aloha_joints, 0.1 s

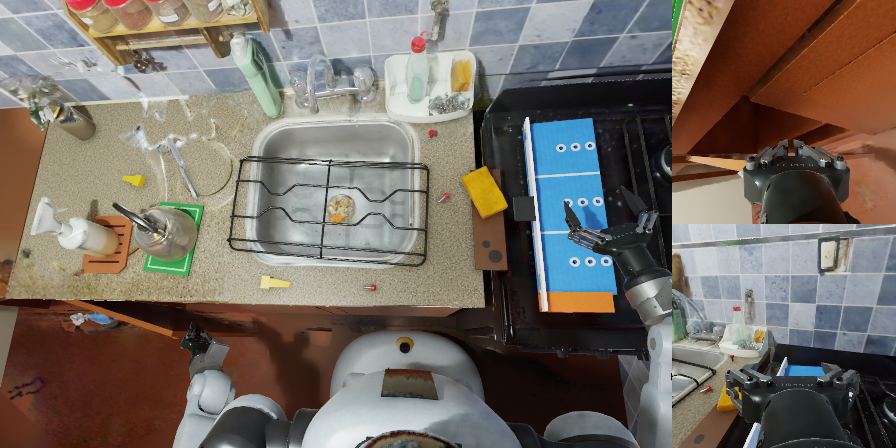R joints -104 59 70 134 41 -32 -22, 422 -345 574, 94 24 -26, 25 -97 1, 102. L joints 132 -65 -54 -110 6 28 -10, 167 597 234, 52 55 -65, -17 -68 -71, 11. Camera 148 7 1363, 26 16 -95, 3 -99 -16
[2.303, -1.138, -0.940, -1.926, 0.097, 0.487, -0.168, 0.11, -1.823, 1.025, 1.223, 2.336, 0.716, -0.565, -0.377, 1.00]

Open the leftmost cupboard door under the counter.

[2.293, -1.108, -0.965, -1.894, 0.080, 0.467, -0.140, 0.07, -1.823, 1.025, 1.223, 2.336, 0.716, -0.565, -0.377, 1.00]
